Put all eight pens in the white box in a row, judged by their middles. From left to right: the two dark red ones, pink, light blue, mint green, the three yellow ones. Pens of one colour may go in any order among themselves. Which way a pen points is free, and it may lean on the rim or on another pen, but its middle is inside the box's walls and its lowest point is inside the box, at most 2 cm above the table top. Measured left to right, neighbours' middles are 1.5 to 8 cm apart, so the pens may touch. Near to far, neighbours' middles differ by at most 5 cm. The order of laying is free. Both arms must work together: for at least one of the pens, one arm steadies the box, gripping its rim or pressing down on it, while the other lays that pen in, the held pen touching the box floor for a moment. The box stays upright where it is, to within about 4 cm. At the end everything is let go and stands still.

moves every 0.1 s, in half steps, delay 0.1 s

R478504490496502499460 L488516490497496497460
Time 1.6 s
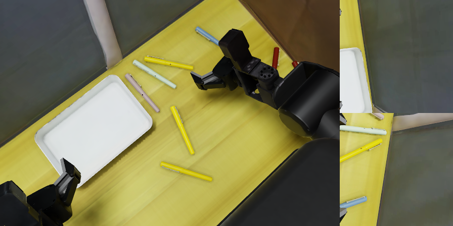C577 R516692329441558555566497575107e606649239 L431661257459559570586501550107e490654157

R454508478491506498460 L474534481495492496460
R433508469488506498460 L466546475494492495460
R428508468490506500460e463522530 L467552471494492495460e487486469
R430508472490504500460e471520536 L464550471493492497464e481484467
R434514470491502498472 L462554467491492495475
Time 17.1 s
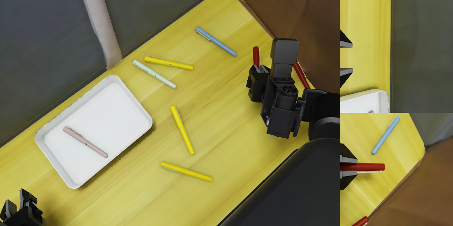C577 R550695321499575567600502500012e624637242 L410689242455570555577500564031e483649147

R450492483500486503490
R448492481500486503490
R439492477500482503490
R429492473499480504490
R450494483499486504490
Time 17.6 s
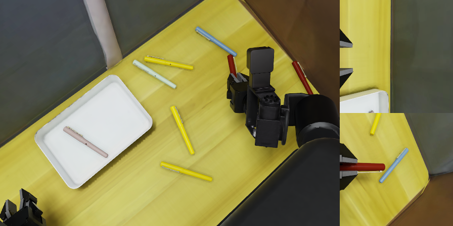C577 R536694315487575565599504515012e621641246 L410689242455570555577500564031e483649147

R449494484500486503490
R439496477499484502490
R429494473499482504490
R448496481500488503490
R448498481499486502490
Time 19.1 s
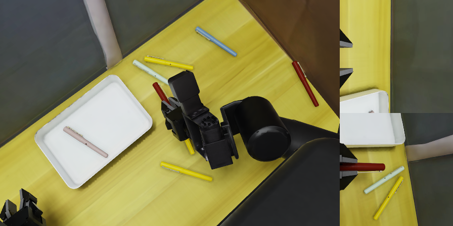C577 R494692297458575551584511552012e600654258 L410689242455570555577500564031e483649147

R448498481499488504490
R448500481500488503490
R439504477500484503490e460508534
R427502472499482504490e450508542
R451500484500488503490
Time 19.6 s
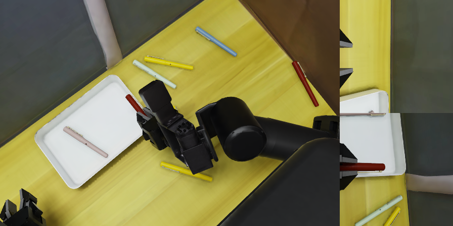C577 R479693291450575544576514563012e590657263 L410689242455570555577500564031e483649147

R450502483499488502490
R439506474499484502490
R427504472500482503490e444502534
R450502483500488503490e463498537
R450504483500486503490
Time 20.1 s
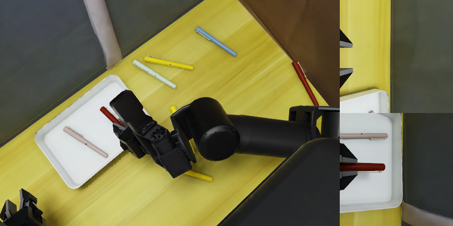C577 R464694285443574536567516572012e579658269 L410689242455570555577500564031e483649147

R442512476499482502490
R430510472499482502490
R450506483500488503490
R450510483500488503490e460490534
R442520479499484502490e451486538
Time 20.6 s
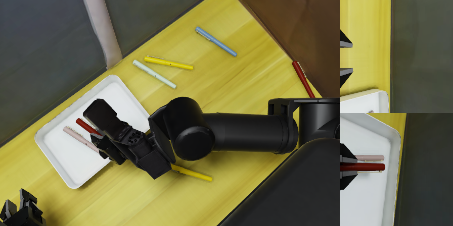C577 R451697279437573527557519580012e569657273 L410689242455570555577500564031e483649147

R435520479502482501490
R453512485502488501490
R457520483500488503490
R450536483500486503490e454482522
R448540479499486502490e447480521
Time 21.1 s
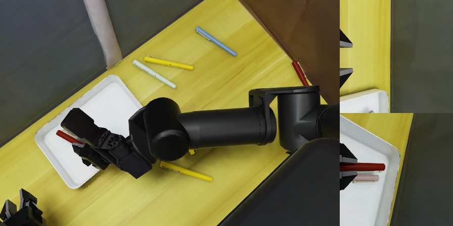C577 R438703274433572518545521587012e558654278 L410689242455570555577500564031e483649147

R462536490502492501490
R477536494
R491530495
R495518496e488492511
R497506500500500500514e492492514
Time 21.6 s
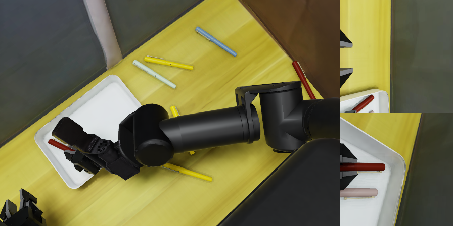C577 R432711271432572514541522589012e551652279 L410689242455570555577500564031e483649147

R499502504503498500508
R502502504501500498506
R500502503
hold
hold
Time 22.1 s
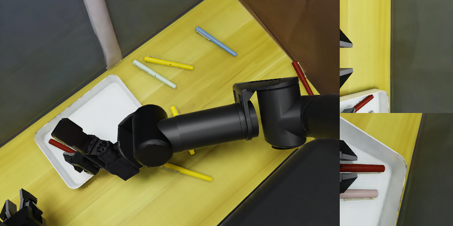C577 R431712271432572515541521589020e550651281 L410689242455570555577500564031e483649147

R500472500
R500444500
R503408505500500503513
R515392510500500503513
R527396514500500503509e526490547
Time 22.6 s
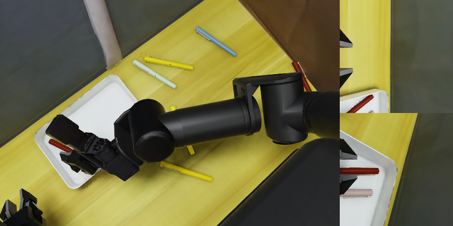C577 R433700271433573515541520589026e552650284 L410689242455570555577500564031e483649147

R537408517e531488548
R526450513
R506480502
hold
hold
